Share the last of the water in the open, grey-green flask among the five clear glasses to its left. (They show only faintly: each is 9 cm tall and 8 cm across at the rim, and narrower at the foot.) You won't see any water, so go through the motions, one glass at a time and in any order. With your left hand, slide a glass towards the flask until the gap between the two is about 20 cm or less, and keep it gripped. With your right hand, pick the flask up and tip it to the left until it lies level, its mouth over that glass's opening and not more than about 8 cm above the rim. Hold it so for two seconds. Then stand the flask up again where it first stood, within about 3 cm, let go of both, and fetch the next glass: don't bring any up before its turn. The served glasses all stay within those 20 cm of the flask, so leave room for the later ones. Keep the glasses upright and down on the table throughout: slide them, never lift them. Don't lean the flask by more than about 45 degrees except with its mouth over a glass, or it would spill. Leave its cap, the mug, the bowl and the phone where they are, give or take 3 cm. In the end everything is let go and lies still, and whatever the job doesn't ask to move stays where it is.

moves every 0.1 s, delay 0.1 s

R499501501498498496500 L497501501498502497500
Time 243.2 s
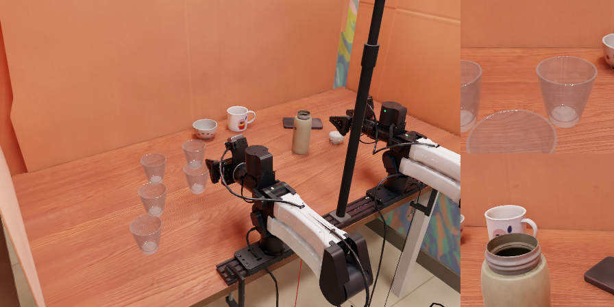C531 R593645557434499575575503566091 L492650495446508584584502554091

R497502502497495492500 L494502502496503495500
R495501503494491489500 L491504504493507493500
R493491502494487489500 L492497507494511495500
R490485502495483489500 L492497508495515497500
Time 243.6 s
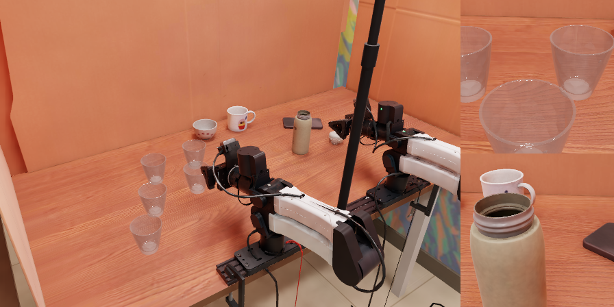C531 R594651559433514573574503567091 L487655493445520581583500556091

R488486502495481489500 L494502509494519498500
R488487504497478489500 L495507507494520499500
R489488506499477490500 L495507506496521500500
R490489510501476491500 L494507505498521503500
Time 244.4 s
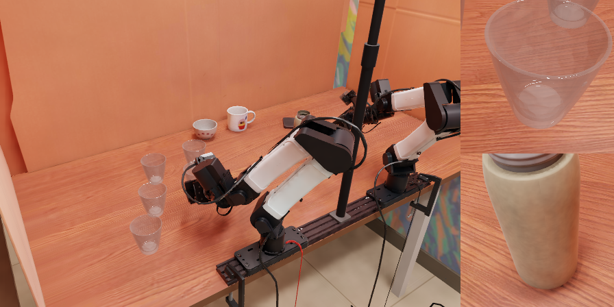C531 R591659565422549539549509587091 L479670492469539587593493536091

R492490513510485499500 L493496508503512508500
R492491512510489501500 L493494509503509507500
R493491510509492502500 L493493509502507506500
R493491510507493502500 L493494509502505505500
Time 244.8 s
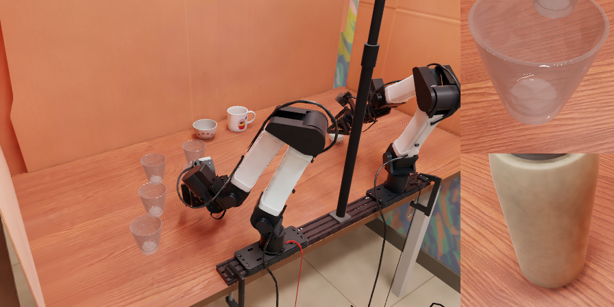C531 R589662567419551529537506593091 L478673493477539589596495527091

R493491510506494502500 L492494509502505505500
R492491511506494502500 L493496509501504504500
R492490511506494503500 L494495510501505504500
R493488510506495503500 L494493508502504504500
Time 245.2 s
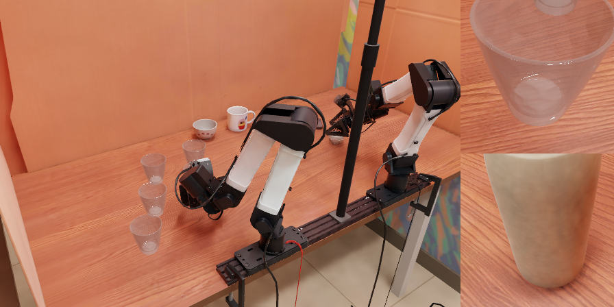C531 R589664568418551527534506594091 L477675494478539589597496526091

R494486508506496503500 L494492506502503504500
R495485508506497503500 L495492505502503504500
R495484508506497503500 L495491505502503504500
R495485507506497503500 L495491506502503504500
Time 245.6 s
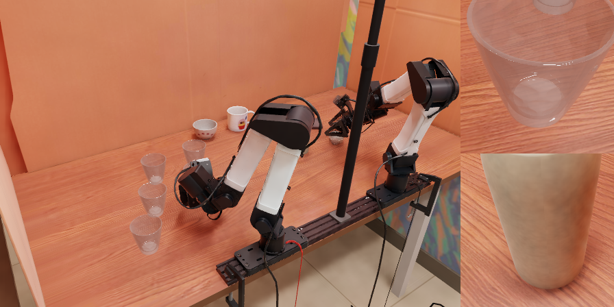C531 R589665569418551526533505594091 L476675494479539589597496525091

R495485507506497503500 L495491505502502504500
R496488505504498502500 L497493504502502503500
R497493502502498501500 L500496503
R498497501 L500498502
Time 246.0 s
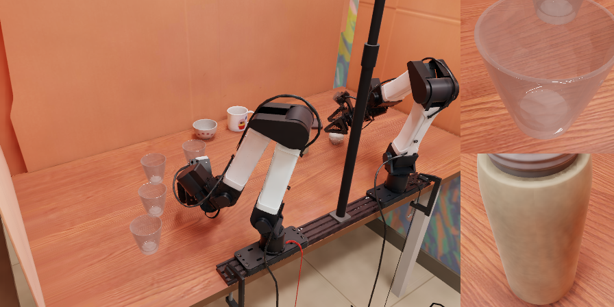C531 R588661571417548527532502595091 L475673495478537590597498524091

hold
hold
hold
hold
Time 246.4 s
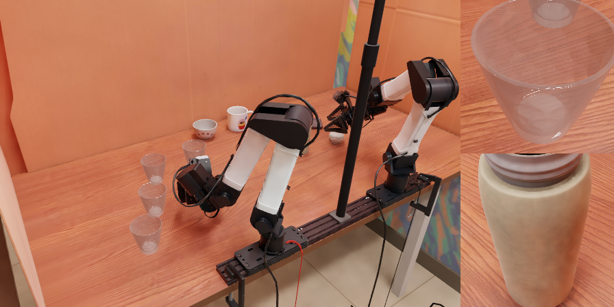C531 R587661571416548526531501595091 L475673495479537591597499523091

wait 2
R496506501501501502500 L499504506
R492511502501501505500 L498508513
R487521500499501507500 L498516520501499498500
R485532494493501508500 L496522523501497495500
R483533493491501508500 L496528526500495492500
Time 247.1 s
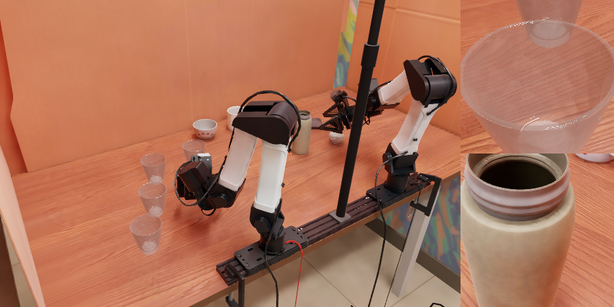C531 R583661575413539530529491595091 L474673502481532593598506518091

R484532493490502509500 L494528527500494491500
R484530494490502509500 L490524526500493492500
R484530494489503508500 L488523524500493493500
R483528495489503508500 L489518518500493494500
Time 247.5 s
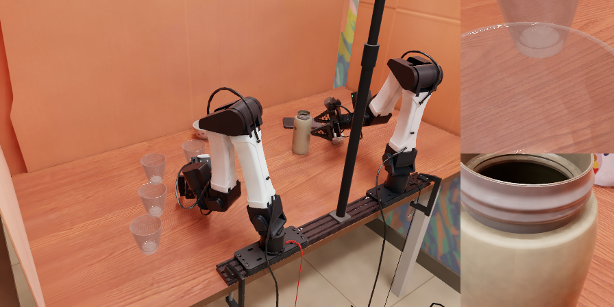C531 R577666577409530530528490595091 L474679511483530594598504517091

R485526497489504507500 L491515512499494494500
R492524497489505504500 L493510505499494495500
R495520498490505503500 L494506501499495496500
R496516500492505503500 L496506498499495496500
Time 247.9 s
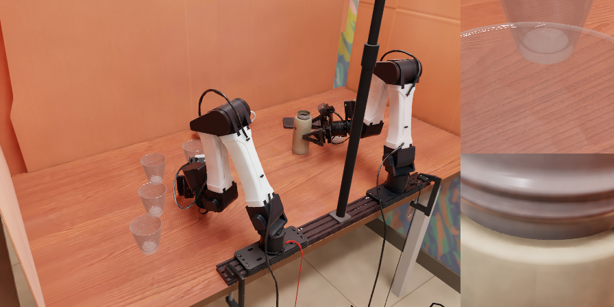C531 R569671577406520527527494596091 L472683518482529594598502519091

R495515500493505503500 L497505497499496497500
R496513501493505502500 L498505497498496497500
R499510502494505501500 L498505497498496497500
R499507504496505502500 L498504497498496497500
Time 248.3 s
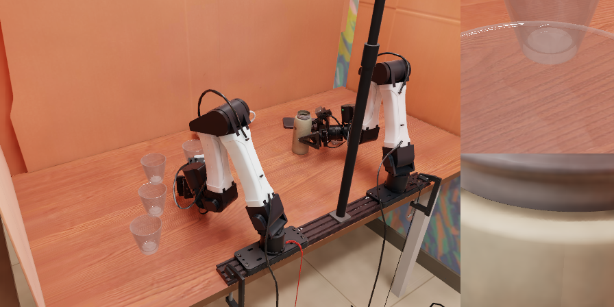C531 R566674576405517527527498596091 L471684518481529594598501520091

R497505506498505502500 L499504497499497497500
R496507506497505502500 L500503498499498498500
R497505506497505502500 L501503498
R500504506497505501500 L502502498
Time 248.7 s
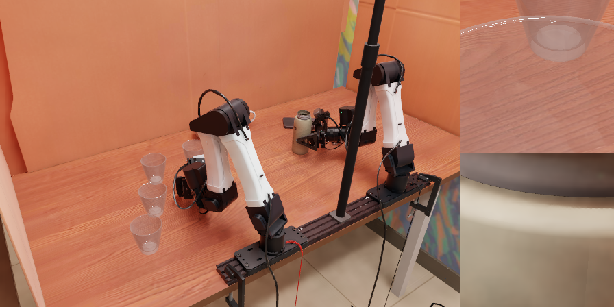C531 R564675576405515526526498596091 L470684518479530593597500522091

R502503505497505500500 L502502498
R503502505497505500500 L502502499499500499494
R503502504498505500500 L502501499500500499494
R503502504498504500500 L501500499500500500488
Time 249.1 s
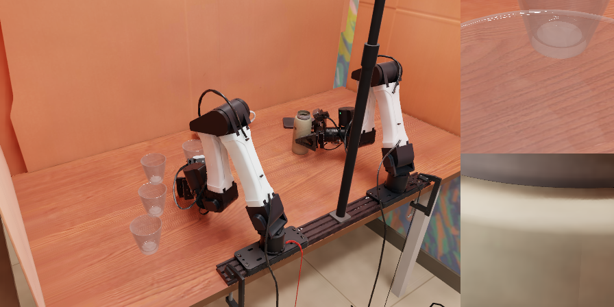C531 R563675577405514527527500596091 L470685517478531593597499523087

R503503504498504500500 L501500500500501500488
R503503503498503500500 L500499500500501500488
R503502502498503500500 L500499501500501501488
R502501501 L500499501500501501488
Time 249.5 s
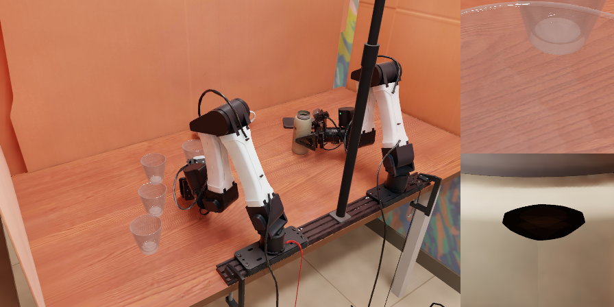C531 R564676578405514529529501596091 L471685517478531593597499523072

R502501500 L499499501500500501494
R502501498 L500499501500500500494
R501501498 L500499501500500500494
R501502498 L500499501501500500504
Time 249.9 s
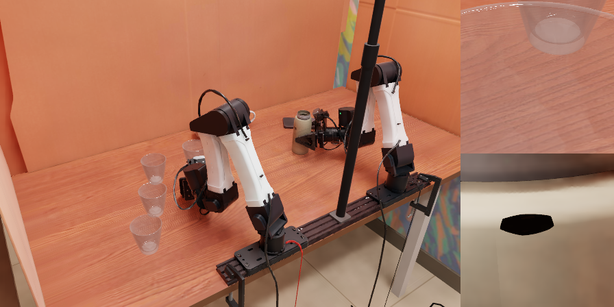C531 R564676578406514530531501595091 L471685517478531593597499523072

R501502498 L499499500
R501502498 L500499500
R501501498
hold
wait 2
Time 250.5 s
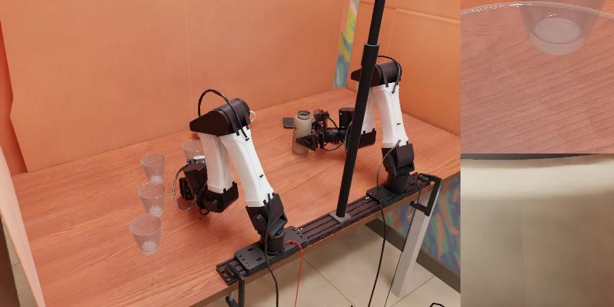C531 R564676578406515530531502595091 L471685517478531593597499523072

L505503504500502500500
L510507508500503500500
L520508516500506500500
L526508520499507499500
L529508523498507498500
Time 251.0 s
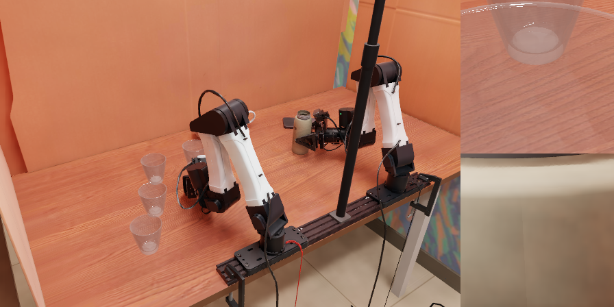C531 R564676578406515530531502595091 L475685521483529594598501518072

L529509524497507498500
L526508525497506498500
L524508526497505499500
L522508528497505499500
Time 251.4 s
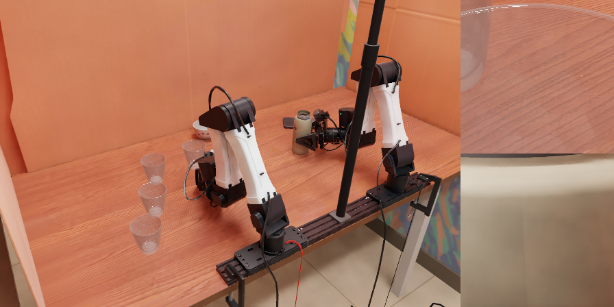C531 R564676578406515530531502595091 L486685530494528596600500506072

L521508530497504499500
L518508532497504499500
L516507533497503499500
L512507534497502499500
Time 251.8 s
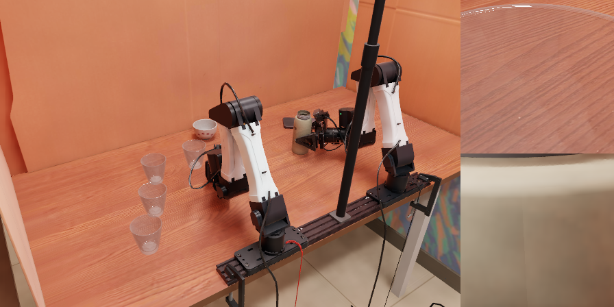C531 R564676578406515530531502595091 L495685541503528596600500497072

L510507535497502500500
L508507537497502500500
L507507538498501500500
L506507538498501500500
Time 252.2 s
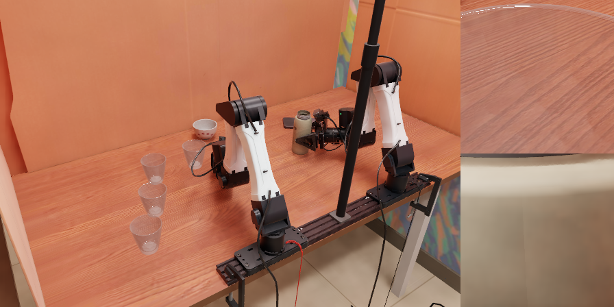C531 R564676578406515530531502595091 L499685551509529595600500491072

L506507538497501500500
L505507538497501500500
L505507539
L505507539498500500500
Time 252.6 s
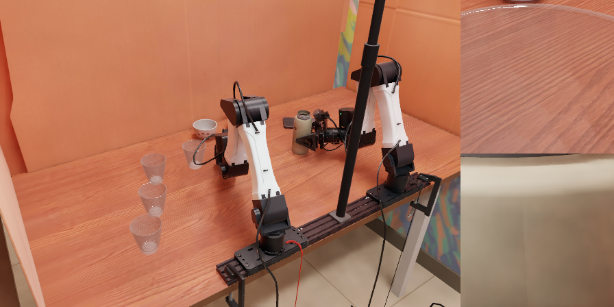C531 R564676578406515530531502595091 L503685566514529595599499485072

L505507539498500500500
L504507539498501501500
L505507539
L505507539498501501500
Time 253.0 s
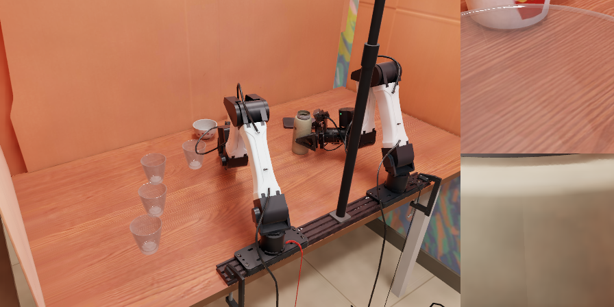C531 R564676578406515530531502595091 L506685579518529594598499482072

L506507538
L503507526
R500500501500500500494 L502507523498500501500
R500500501500500500494 L501507522
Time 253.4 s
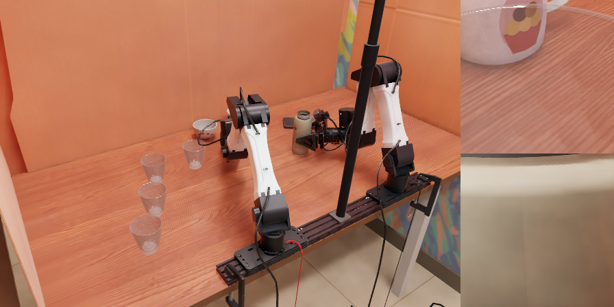C531 R564676578406515530531502595090 L508685590520529594598499479072

R500500501500500500488 L502507523
R499500500500500500488 L503507518498500500500
R499500500500500500488 L502508515
R500500501500500500488 L501507513
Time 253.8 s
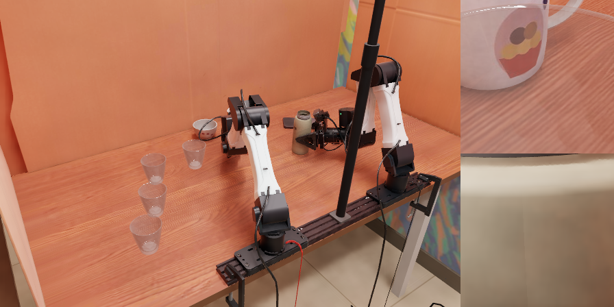C531 R564676578406515530531502595076 L509685596521530593598499478072

R500500501501500500488 L501507512
R500500500501500500488 L501507511
R499500500500500500488 L501507511498499501500
R500500500500500500494 L501508511
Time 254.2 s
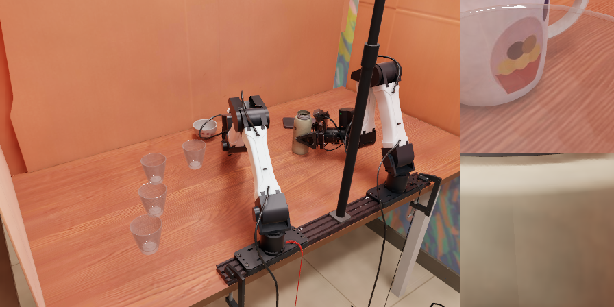C531 R564676578406515531531502595066 L510685600522530593597499477072

R500500501500500500494 L500507510
R500500500500500500494 L499507507
R500500500500500500504 L499508504
L498508503
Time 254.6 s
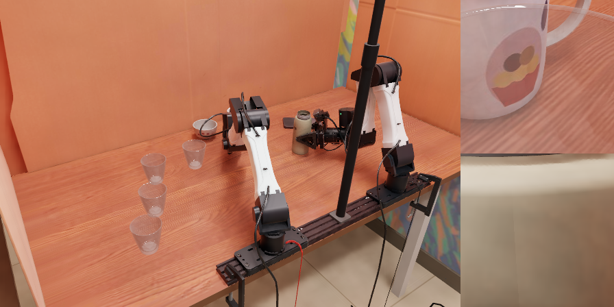C531 R564676578406515531531502595066 L511685602522530593597499477072

L498508502
L499507503
L498508502
L499507501
L499507500
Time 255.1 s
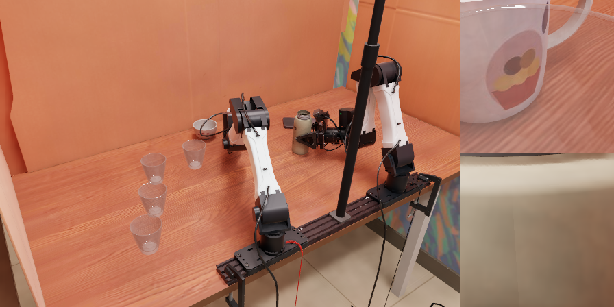C531 R564676578406515531531502595066 L511685603522530593597499477072

L499507499
L499507499
L499507498
L499507498
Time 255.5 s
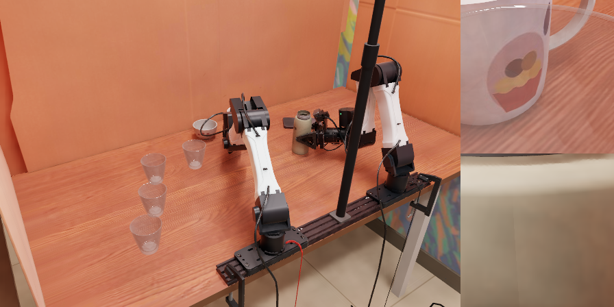C531 R564676578406515531531502595066 L511685603521530593597500478072

L499507498
L499506498
L499506498
L499506498
L499506498
L499506498
L499506498
L499506498
R496494503501500499500 L499505498
R493489506 L499506499
R485482512504500496500 L499506499
R479476518507500494500 L499505499
R473472525512500492500 L499505499
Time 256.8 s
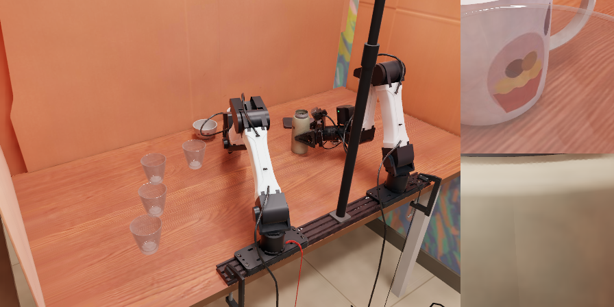C531 R562676579407520529531505595066 L511685603521530593597500478072

R470468530516500492500 L499505499
R468465534519500491500 L499505499
R467462535521499491500 L499505499
R466460536522499491500 L499505499
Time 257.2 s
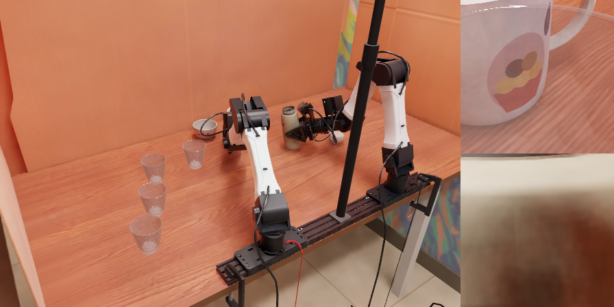C531 R554675586410533530531498595066 L511685603521530593597500478072

R465459537522498492500 L499505499
R464462536522497491500 L499505499
R464467536520497490500 L499505499
R464478535519497488500 L499505499
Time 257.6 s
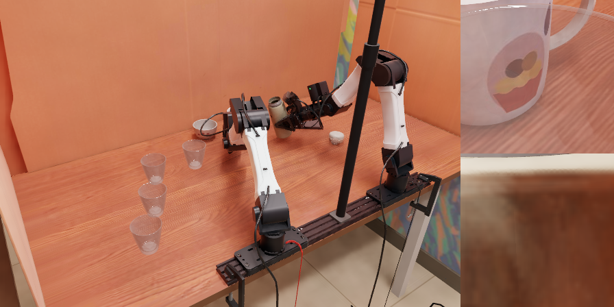C531 R545668596415541533527481594066 L511685603521530593597500478072

R465485535518497486500 L499505499
R467486535519497485500 L499505499
R468483535520496484500 L499505499
R473480533521495483500 L499505499
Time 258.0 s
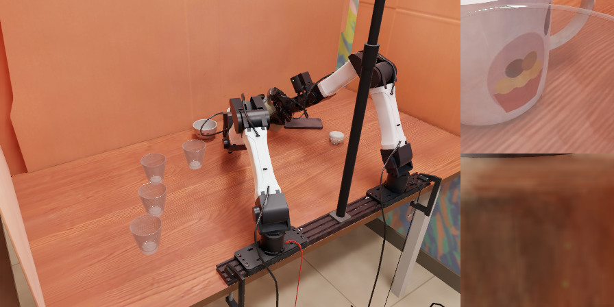C531 R535669606423553535519467592066 L511685603521530593597500478072

R478480531521495482500 L499505499
R485480526521495481500 L499505499
R490481523521495480500 L499505499
R494482519521495480500 L499505498
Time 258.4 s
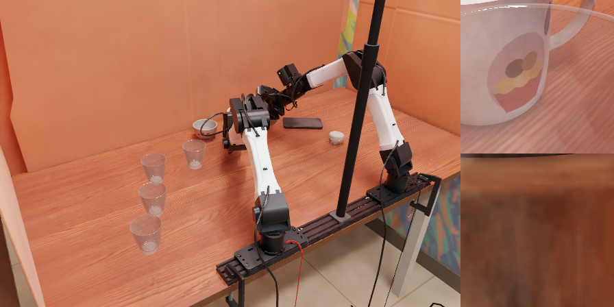C531 R531668613435565539505452588066 L511685603521530593597500478072

R496483518520495480500 L499505499
R497483516519495479500 L499505498
R497483515519495478500 L499505499
R496480514519496478500 L499505498
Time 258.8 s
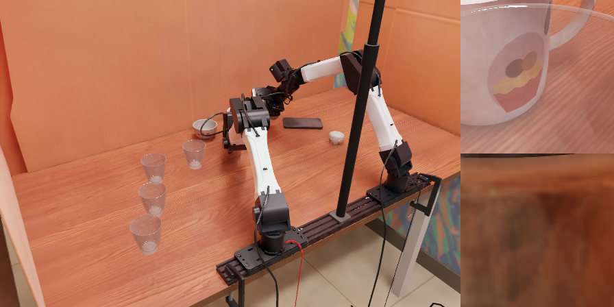C531 R532667616450574545488442581066 L511685603521530593597500478072

R496478512518496478500 L499505498
R495476510518497479500 L499505499
R495474509517497479500 L499505498
R495475507515498482500 L499505499
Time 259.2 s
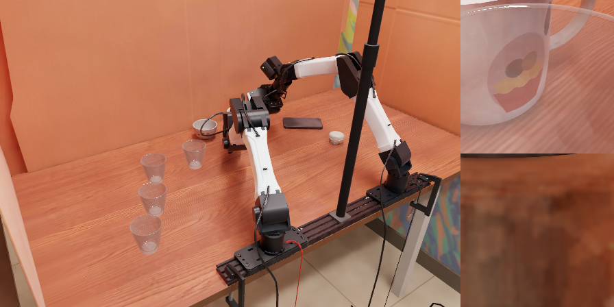C531 R532665617466579551468439573066 L511685603521530593597500478072

R495476506514499485500 L499505499
R496480506511500491500 L499505499
R497483507509500496500 L499505499
R497486507506500499500 L499505499
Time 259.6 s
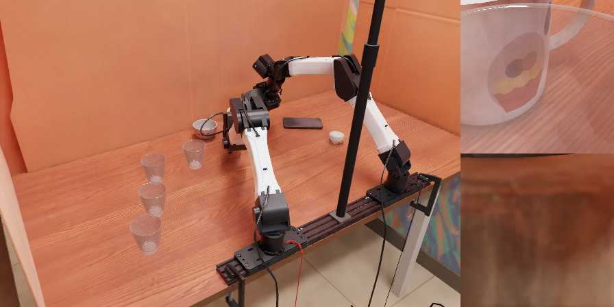C531 R531662617477579558457439566066 L511685603521530593598500478072

R497487506505500500500 L499505499
R496487505504500501500 L499505499
R495487505504500501500 L499504499
R496490503503500501500 L499505499
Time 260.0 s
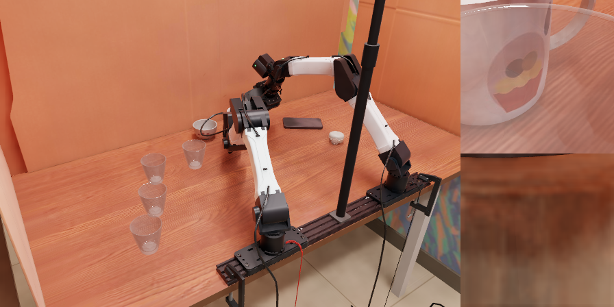C531 R531661618478577560456438565066 L511685603521530593598500478072

R497494501 L499505499
R498498500 L499504499
R498499499 L499505499
L499505499
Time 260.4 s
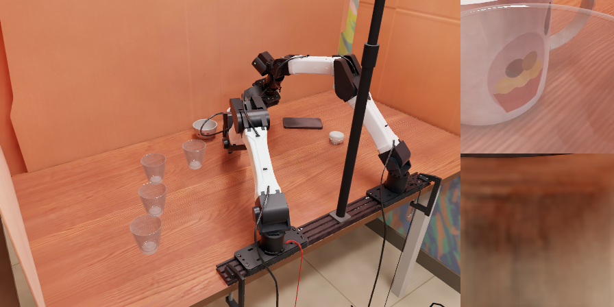C531 R531659619478576561457436564066 L511685603521530593598500478072

L499504499
L499505498
L499505499
L499505498
L499505498
L499505498
L499505498
L499505498
L499505498
L499505498
L499505498
L499505498
L499505498
L499505498
L499505498
L499505498
L499505498
L499505498
L499505498
R501503502499500504500 L499505498
R501505503497500507500 L499505498
R502509502494500513500 L499505498
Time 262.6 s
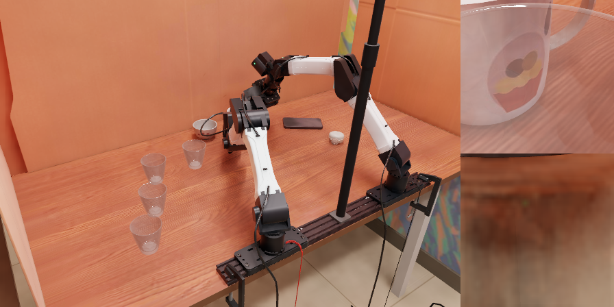C531 R530660619477575562457435563066 L511685603521530593598500478072

R501507502492500518500 L499505498
R504504501490501523500 L499505498
R504495501489502526500 L500505498
R502495495488502527500 L499505498
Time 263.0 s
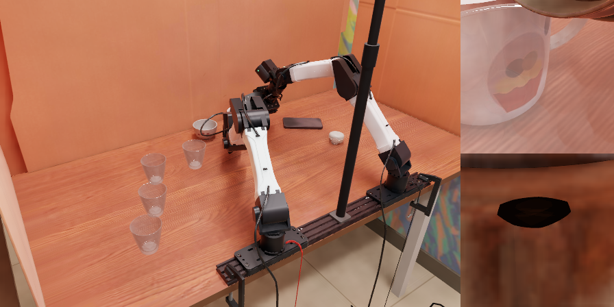C531 R530668619466575557466434567066 L511685603521530593598500478072

R498494492487501528500 L499505498
R496492489486501528500 L499505498
R494491487485501529500 L499505498
R493488485485500529500 L499505498
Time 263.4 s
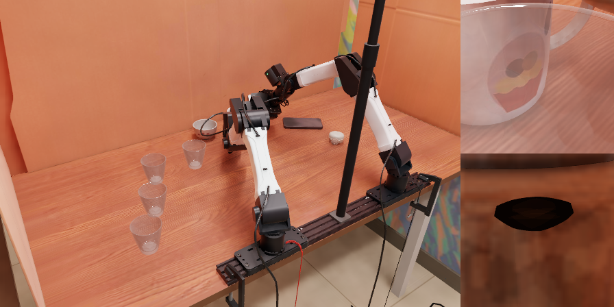C531 R530671619451570551485435575066 L511685603521530593598500478072

R494486482484500529500 L499505498
R498484478484500529500 L499505498
R501483475484500529500 L500505498
R508482471483500528500 L500505498
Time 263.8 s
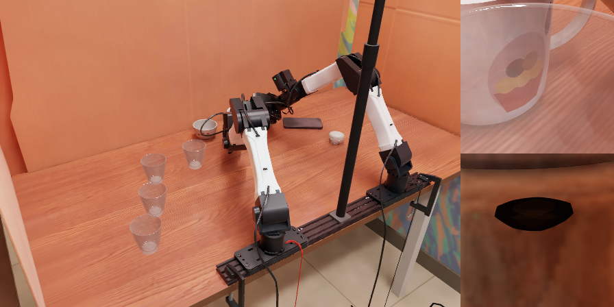C531 R529673615435561546503443582066 L511685603521530593598500478072

R515481470483500527500 L499505498
R522480469484500526500 L500505498
R526478469485500525500 L500505498
R528480468486499523500 L500505498
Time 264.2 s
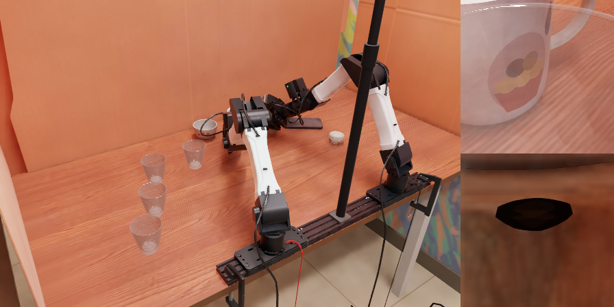C531 R534674607423550540518456588066 L511685603521530593598500478072

R528482468486499521500 L500505498
R529484468487498520500 L500505498
R529485468487498520500 L499505498
R530486467487498519500 L500505498
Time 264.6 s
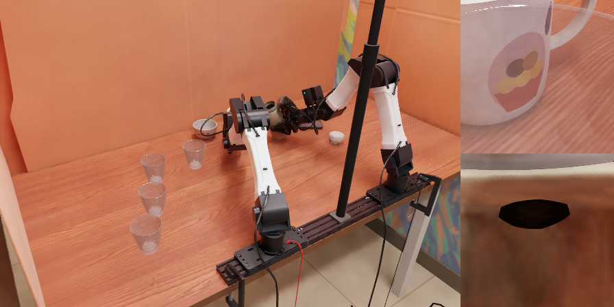C531 R543673597416539537527470592066 L511685603521530593598500478072

R530488467487498518500 L500505498
R529489467487497518500 L500505498
R529490468488497517500 L500505498
R520491476490496513500 L499505498
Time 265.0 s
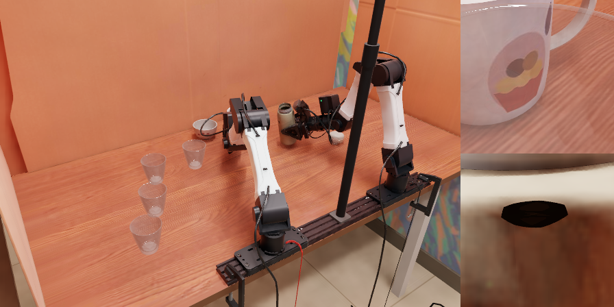C531 R553673588411527536532484593066 L511685603521530593598500478072

R517494478491496511500 L500505498
R515495480493496510500 L500505498
R517501480492496509500 L499505498
R514505484492497506500 L500505498
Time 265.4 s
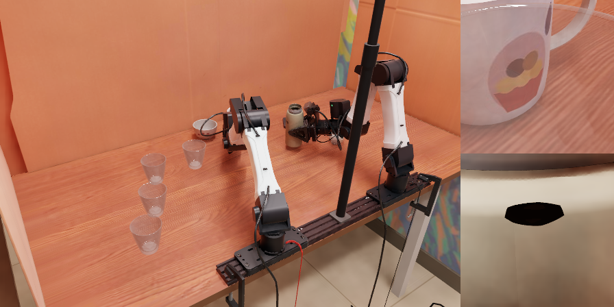C531 R559671583408518534533492594066 L511685603521530593598500478072

R511510486492497504500 L500505498
R510511488493497503500 L500505498
R509511490494497503500 L500505498
R509510491495497502500 L500505498
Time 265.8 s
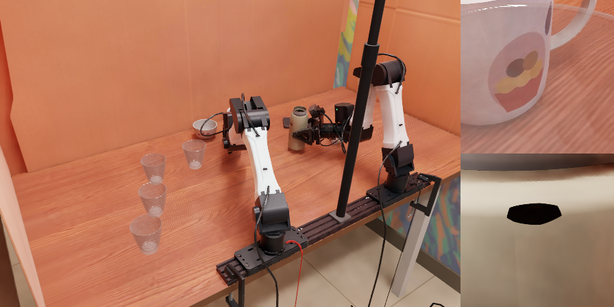C531 R561673580407516533533496594066 L511685603521530593598500478072

R509509490495497502500 L500505498
R508507491496497502500 L499505498
R506505493496498502500 L500505498
R504503494497498501500 L500505498
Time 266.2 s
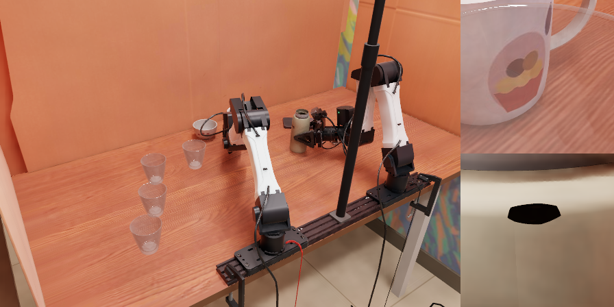C531 R563675579407515532532498595066 L511685603521530593598500478072

R504502494497498501500 L499505498
R504502495497498501500 L499505498
R504502495497498501500 L500503499
R503501496 L500500500
